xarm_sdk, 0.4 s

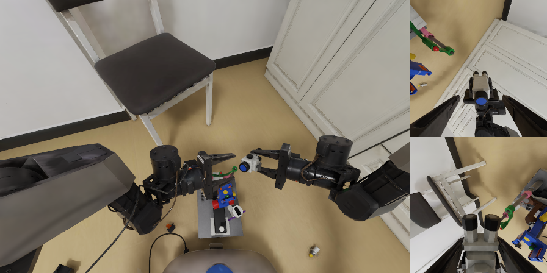R 403 -109 391, 41 83 -37, -61 -4 -79, 46. L 370 -30 414, 32 -92 -21, 61 3 79, 67. Camera 230 40 823, 51 0 -86, -1 -100 0
right.set_servo_cartesian([402.5, -108.9, 390.8, -114.9, 29.5, -39.2])
right.set_gripper_position(409)
left.set_servo_cartesian([369.8, -30.3, 414.4, 105.1, 35.2, 27.8])
left.set_gripper_position(598)

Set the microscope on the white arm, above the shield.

right.set_servo_cartesian([402.9, -108.9, 391.9, -114.8, 29.4, -39.2])
right.set_gripper_position(253)
left.set_servo_cartesian([372.8, -43.7, 412.8, 105.3, 35.5, 27.8])
left.set_gripper_position(605)
